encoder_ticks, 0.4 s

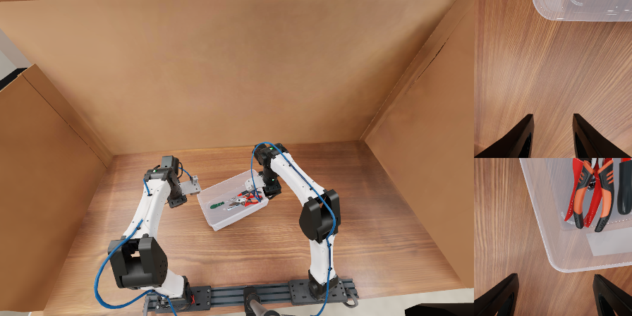R joints 23 118 111 -86 0 -79, 352 -106 153, -5 -2 -100, 98 20 -6, 60. L joints 1 94 82 -67 -6 69, 335 276 168, 19 9 -98, -90 -38 -21, 33. Camera -48 27 900, 63 -1 -78, -5 -100 -3
2305,3386,3311,1067,2049,1146,60,2062,3115,2982,1286,1980,2834,33

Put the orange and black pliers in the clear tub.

2272,3338,3278,1074,2053,1118,62,2062,3115,2982,1286,1980,2834,34
